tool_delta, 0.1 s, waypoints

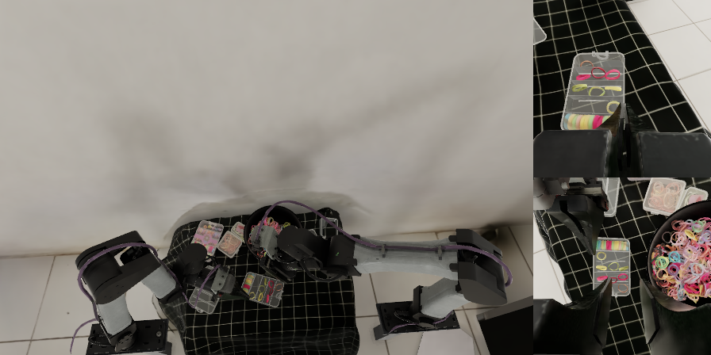R -4 863 268, -72 67 18, 29 7 95, 33. L -74 967 214, 93 24 -28, -29 -1 -96, 1. Camera 993, -1 84 54, 100 2 0

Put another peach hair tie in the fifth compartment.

R474539497484466524500 L500500500501500499499
